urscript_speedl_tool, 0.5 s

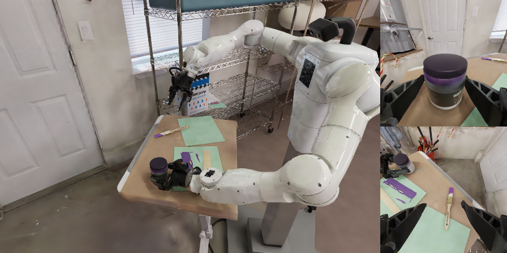R -80 490 955, -40 86 -30, -61 -1 79, 81. L -126 633 635, -82 25 51, 53 0 85, 84. Camera 666, 0 54 84, 100 0 0

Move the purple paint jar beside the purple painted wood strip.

speedl(in_tool([0.000, 0.000, 0.000, 0.00, 0.00, 0.00]), a=5) # right
rq_move(15) # right
speedl(in_tool([0.010, 0.001, -0.085, 0.00, 0.00, 0.00]), a=5) # left
rq_move(0) # left
